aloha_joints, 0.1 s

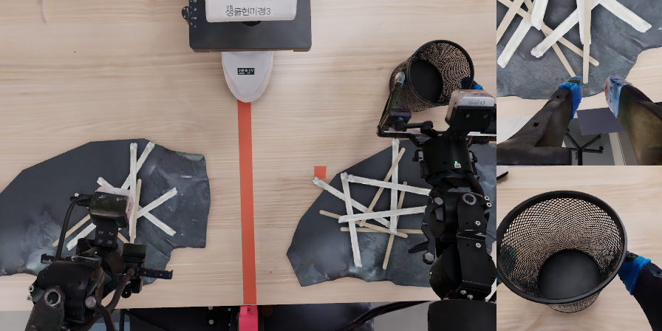R joints 19 18 -1 35 14 9 12, 413 -273 72, 91 -6 -40, -7 -100 -1, 87. L joints 4 -26 18 99 -24 11 85, 183 173 58, 0 -1 -100, -15 -99 1, 20. Camera 299 -10 706, 1 0 -100, -4 -100 0
[0.066, -0.454, 0.311, 1.729, -0.425, 0.196, 1.484, 0.22, 0.338, 0.307, -0.026, 0.614, 0.244, 0.162, 0.214, 0.94]

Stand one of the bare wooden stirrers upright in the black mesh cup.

[0.061, -0.460, 0.309, 1.710, -0.433, 0.189, 1.468, 0.20, 0.304, 0.309, -0.016, 0.696, 0.250, 0.149, 0.164, 0.49]
